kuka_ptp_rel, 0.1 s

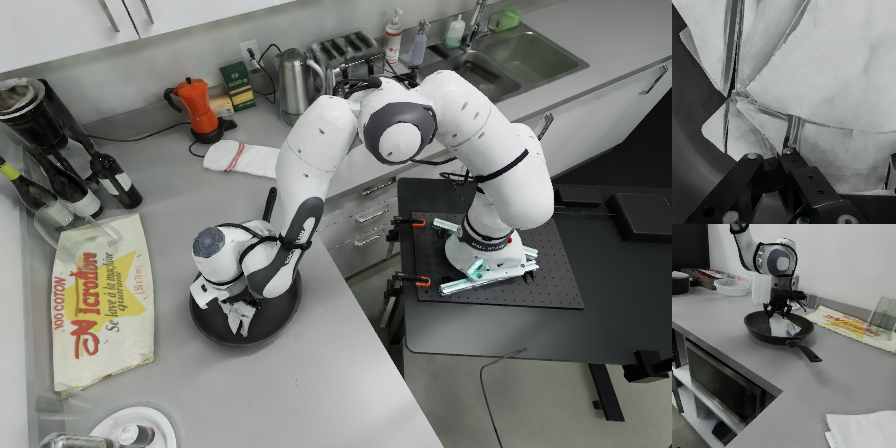R joints -4 50 20 -98 -25 143 -55, 628 178 263, -2 2 -100, -100 8 2, 45. Camera 359 527 1218, 3 -56 -83, -100 -5 0

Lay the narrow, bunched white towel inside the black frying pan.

PTP_REL {A1 -0.12, A2 -0.02, A3 0.11, A4 -0.06, A5 -0.18, A6 -0.01, A7 0.09}
GRIP(5.2)
